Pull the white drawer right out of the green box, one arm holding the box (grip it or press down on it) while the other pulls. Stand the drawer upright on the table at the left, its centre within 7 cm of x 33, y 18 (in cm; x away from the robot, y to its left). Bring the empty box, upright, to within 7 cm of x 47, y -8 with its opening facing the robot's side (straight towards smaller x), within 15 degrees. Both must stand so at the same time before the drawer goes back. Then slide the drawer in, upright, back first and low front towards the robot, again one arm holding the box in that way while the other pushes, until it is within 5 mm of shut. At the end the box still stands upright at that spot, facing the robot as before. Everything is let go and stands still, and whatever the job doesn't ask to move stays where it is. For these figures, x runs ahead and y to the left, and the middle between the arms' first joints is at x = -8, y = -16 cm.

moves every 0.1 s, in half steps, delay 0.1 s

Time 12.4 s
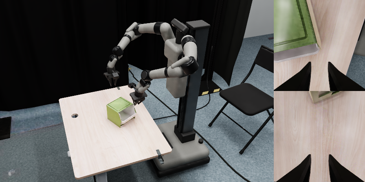C534 R447773664510597477409499459027e493695745 L490777614484596521586504550026e565682578

R477494453489498494500 L490498475493540502500
R490496452492496493500 L489496477492540504500
R495498449494496493500 L489496479494538504500
R508500450497498497500 L491498479494538504500
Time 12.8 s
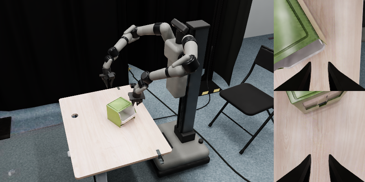C534 R442771656513595471409499458027e489699739 L488776611487597522597508524026e566680579

R514502450 L491500478494540504500
R516502457 L491500478494540504500
R513502458 L490500475494538504500
R512504462 L491500479497538503500
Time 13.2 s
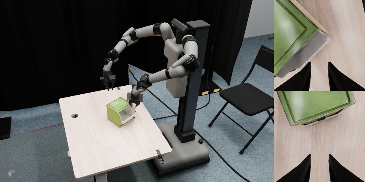C534 R445770646515594469410500457027e487701733 L486776606490597521599512495026e566680579

R512504462 L488500481497540503500
R514502462 L486498480496540505500
R513504466 L489500483496536505500
R508504477 L494502487497522503500
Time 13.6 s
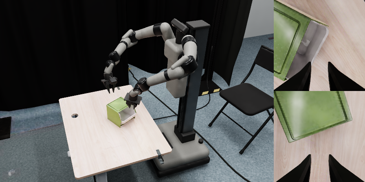C534 R448770638515594469410500457027e485703728 L484776603492597522593515468026e564681579

R504502482 L493500489499520502500
R503502486 L491498490499524504500
R504502484 L492498486497522503500
R502502488 L496500492499516502500
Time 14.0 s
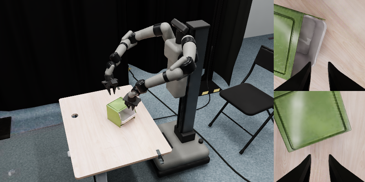C534 R450771633515594469410500457027e484704725 L483776601494597523587517453026e562683579

R501502492 L493500491499516502500
R500502496 L491498490499520504500
R500502494 L491498490499520504500
R500502494 L492498493500520504500
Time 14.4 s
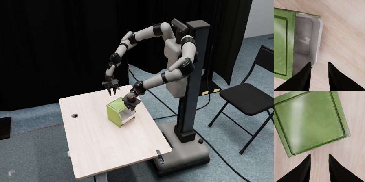C534 R451770631516594469410500457027e484705723 L482776599495597523580517442026e559684579

R500504496 L492500493500518504500
R499504497 L492500493500518504500
R497504501 L495500496499510502500
R499504504 L494498498
